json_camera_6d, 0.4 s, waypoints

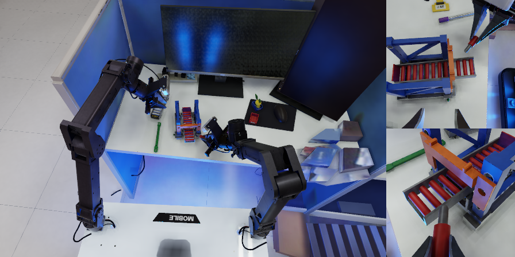R 50 43 1000, -71 -9 70, 58 -63 51, 13. L -115 -98 908, 67 38 64, 1 85 -53, 24. Camera 946, 3 -56 -83
{"right": {"position": [0.050, 0.043, 1.000], "rotation": [-0.397, -0.770, -0.499, 0.582, -0.632, 0.512], "gripper": 0.013}, "left": {"position": [-0.115, -0.098, 0.908], "rotation": [0.745, -0.359, -0.563, 0.012, 0.850, -0.526], "gripper": 0.024}}

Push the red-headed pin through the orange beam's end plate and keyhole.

{"right": {"position": [-0.002, 0.045, 0.979], "rotation": [-0.050, -0.904, -0.424, 0.884, -0.238, 0.403], "gripper": 0.000}, "left": {"position": [-0.115, -0.098, 0.908], "rotation": [0.745, -0.358, -0.563, 0.012, 0.851, -0.525], "gripper": 0.024}}
